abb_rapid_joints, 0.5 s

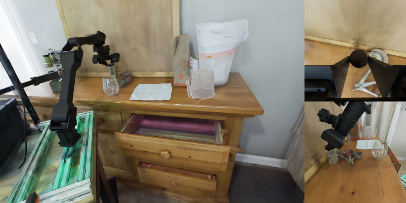R joints 3 131 129 -48 0 0, 592 29 124, 64 4 -77, 5 -100 0, 40. Camera -422 -465 351, 87 18 -46, 16 -98 -10
MoveAbsJ [2.7,130.5,128.7,-48.1,-0.3,-0.2], vmax, fine, tool0;
g_MoveTo 40.2;

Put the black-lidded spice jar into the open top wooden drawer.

MoveAbsJ [-0.2,122.7,126.4,-53.9,-0.3,-0.1], vmax, fine, tool0;
g_MoveTo 30.2;
